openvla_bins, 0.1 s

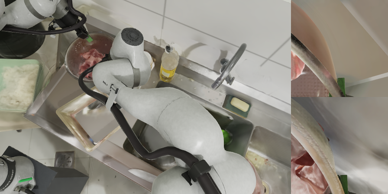R -156 -99 913, -35 24 91, 63 78 4, 4. L -273 -283 989, 45 46 77, -31 -72 62, 4. Camera 1176, 0 -36 -93

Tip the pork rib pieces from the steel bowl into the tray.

128 123 115 128 128 128 0 128 123 116 128 128 128 1
